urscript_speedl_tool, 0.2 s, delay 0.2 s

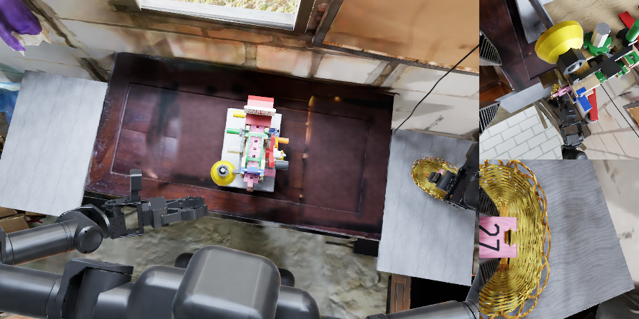R 602 1314 189, 12 97 22, 88 0 -48, 37. L -102 1210 107, 97 21 15, 26 -83 -49, 37. Camera 1376, 0 98 19, 100 0 0

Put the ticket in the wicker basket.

speedl(in_tool([-0.004, -0.001, 0.015, 0.00, 0.00, 0.00]), a=5) # right
rq_move(172) # right
speedl(in_tool([0.000, 0.000, 0.000, 0.00, 0.00, 0.00]), a=5) # left
rq_move(154) # left
